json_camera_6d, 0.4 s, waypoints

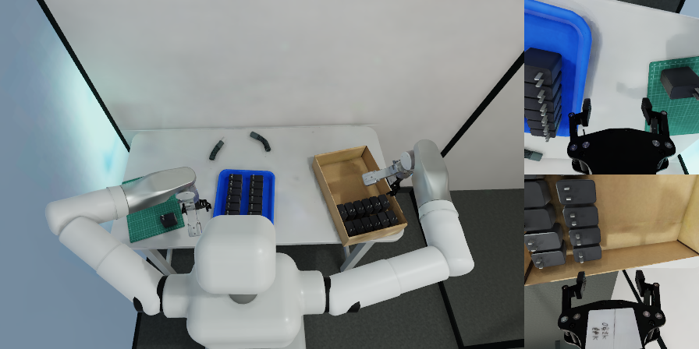R 478 35 1217, -2 34 94, -23 -92 33, 68. L -250 137 1217, -2 43 90, -98 17 -11, 69. Camera 1218, 0 -53 -85
{"right": {"position": [0.478, 0.035, 1.217], "rotation": [-0.973, 0.209, -0.099, -0.230, -0.917, 0.325], "gripper": 0.068}, "left": {"position": [-0.250, 0.137, 1.217], "rotation": [0.199, 0.888, -0.414, -0.980, 0.170, -0.106], "gripper": 0.069}}

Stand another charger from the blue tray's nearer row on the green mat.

{"right": {"position": [0.478, 0.035, 1.217], "rotation": [-0.973, 0.210, -0.100, -0.231, -0.917, 0.326], "gripper": 0.070}, "left": {"position": [-0.124, 0.141, 1.231], "rotation": [-0.047, 0.913, -0.406, -0.999, -0.043, 0.021], "gripper": 0.069}}
